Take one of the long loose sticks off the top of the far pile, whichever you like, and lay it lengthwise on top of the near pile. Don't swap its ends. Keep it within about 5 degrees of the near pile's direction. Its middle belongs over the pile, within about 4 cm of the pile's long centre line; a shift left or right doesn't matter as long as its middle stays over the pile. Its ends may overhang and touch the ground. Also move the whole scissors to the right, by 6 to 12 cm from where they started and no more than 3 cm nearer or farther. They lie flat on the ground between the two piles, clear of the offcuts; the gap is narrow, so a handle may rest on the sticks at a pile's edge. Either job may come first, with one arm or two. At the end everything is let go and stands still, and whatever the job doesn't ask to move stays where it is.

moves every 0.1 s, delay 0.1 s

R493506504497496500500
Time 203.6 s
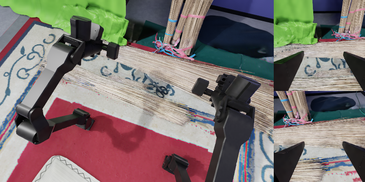C569 R584630305533567567591498458087 L467625357532562572592498461087

R486513508493492499500
R474524516488486499489
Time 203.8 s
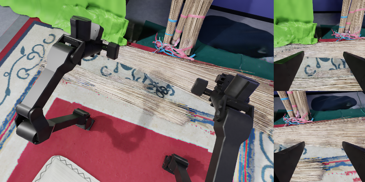C569 R581632306529570565593496463086 L467625357532562572592498461086

R467529520485482498489
R460536524481478498488
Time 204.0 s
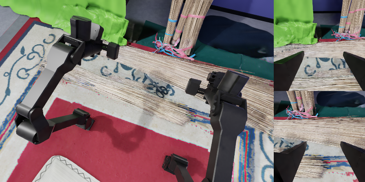C569 R572640311520578559598491480071 L467625357532562572592498461086

R457539526480476497494
R455541527479475497488
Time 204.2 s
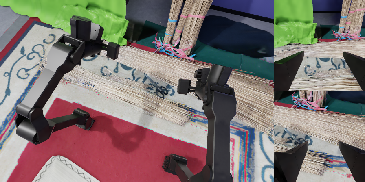C569 R563648317511586550599488499061 L467625357532562571592498461086

R455540527479475497495
R455539527479475497487
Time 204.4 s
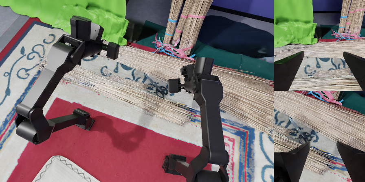C569 R557654320507591541598487513053 L467625357532562571592498461086

R455540527479475497494
R458544524478475497487
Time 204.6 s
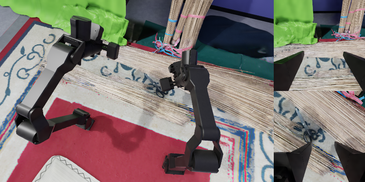C569 R548663326502596528594488532043 L467625357532562571592498461086

R461547522478475498494
R470547516482479498490
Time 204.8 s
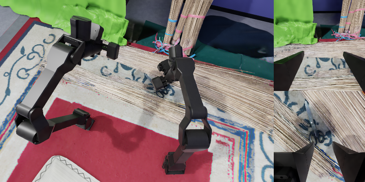C569 R538675331500600510584495554033 L467625357532562571592498461086

R478546511485482498500
R488535506490488499494
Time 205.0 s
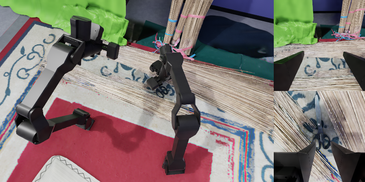C569 R534683332500600500578500563029 L467625357532562571592498461086

R493525504493492499500
R498511502497496499500
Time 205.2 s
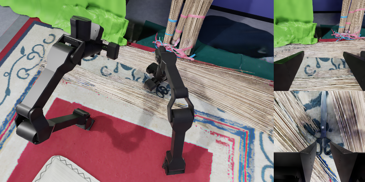C569 R533687333500600497575502566025 L467625357532562571592498461086

R500503501
hold
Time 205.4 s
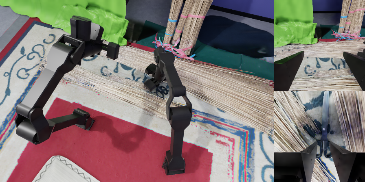C569 R533688333500600496574502567027 L467625357532562571592498461086

hold
hold
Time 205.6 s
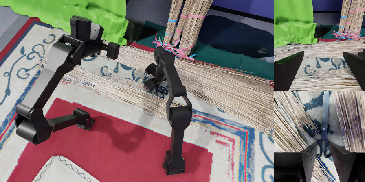C569 R533688333500600496574502567027 L467625357532562571592498461086

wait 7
R500502501
R499503502
R499504502
R499504502500499501500
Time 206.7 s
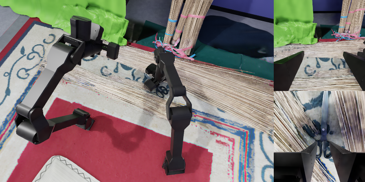C569 R533689333500600496574502567027 L467625357532562571592498461086

R499504502
R500503502
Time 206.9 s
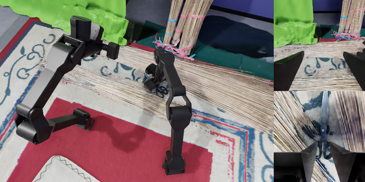C569 R533690334500600496574503567027 L467625357532562571592498461086

R499504502
R499504503
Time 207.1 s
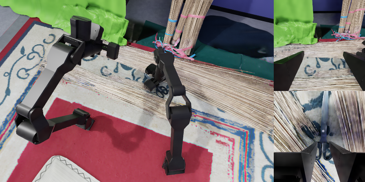C569 R532690334500600496574503567027 L467625357532562571592498461086

R499505502500499500500
R500503502
